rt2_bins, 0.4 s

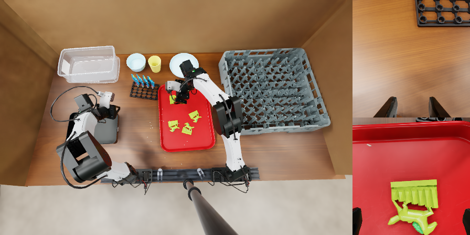R 429 24 58, -2 49 -87, 100 1 -2, 87. L 355 351 74, 54 -28 -79, -25 -95 17, 29. Camera 29 30 895, 31 -1 -95, -2 -100 0

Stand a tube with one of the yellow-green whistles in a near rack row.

0 128 128 128 128 128 128 13 101 153 138 136 169 140 172
